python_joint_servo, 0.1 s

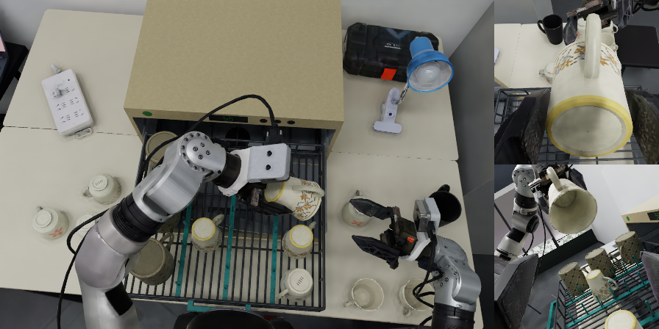R joints -27 -73 -1 16 90 36 80, 277 -192 292, 23 93 28, 88 -8 -47, 80. L joints -131 40 -73 35 -72 50 -68, 294 -67 359, -4 -81 -59, -100 4 0, 56. Camera 78 -20 958, 40 3 -92, 7 -100 0
right.servo_j([-0.471, -1.279, -0.016, 0.274, 1.574, 0.636, 1.400])
right.gripper.move(0.080)
left.servo_j([-2.292, 0.697, -1.276, 0.604, -1.257, 0.868, -1.192])
left.gripper.move(0.056)

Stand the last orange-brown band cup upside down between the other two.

right.servo_j([-0.262, -1.397, -0.131, 0.223, 1.492, 0.531, 1.433])
right.gripper.move(0.081)
left.servo_j([-2.350, 0.668, -1.411, 0.576, -1.142, 0.936, -1.301])
left.gripper.move(0.039)
